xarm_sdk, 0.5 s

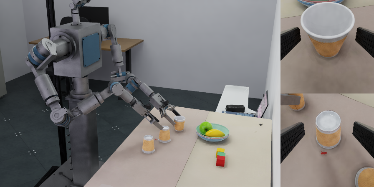R 552 -108 98, 60 37 -70, 52 -85 0, 76. L 617 62 55, 79 -17 -59, -22 -98 -1, 84. Camera 1023 -1745 906, -32 88 -34, 94 34 0
right.set_servo_cartesian([551.5, -108.2, 97.5, -179.7, -45.2, 31.3])
right.set_gripper_position(694)
left.set_servo_cartesian([617.2, 62.2, 55.0, -178.5, -54.0, -13.9])
left.set_gripper_position(766)

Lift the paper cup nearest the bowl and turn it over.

right.set_servo_cartesian([573.1, -93.5, 72.0, -179.7, -45.2, 31.3])
right.set_gripper_position(706)
left.set_servo_cartesian([593.3, 65.6, 95.0, -179.0, -53.8, -13.3])
left.set_gripper_position(781)
